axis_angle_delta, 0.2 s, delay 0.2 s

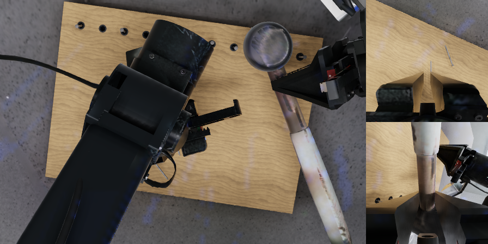R 387 -82 112, -18 85 -50, -14 48 87, 20. L 314 43 53, -29 -12 -95, -26 96 -4, 9. Camera 428 4 708, -14 5 -99, -2 -100 -5

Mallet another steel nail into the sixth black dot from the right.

right position: 0.2 0.4 0.7; rotation: 0.96 -0.05 -0.26 2.5; gripper: 0.0
left position: -0.4 0.5 -0.2; rotation: 0.80 0.59 0.16 2.3; gripper: 0.9
